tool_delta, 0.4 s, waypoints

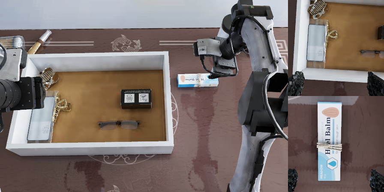R 205 760 463, -33 94 2, -1 -2 100, 83. L -286 551 264, -2 90 43, 100 -1 6, 74. Camera 860, -2 91 42, 100 2 0

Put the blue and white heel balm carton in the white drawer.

R500494502504501501499 L500500500500500500501
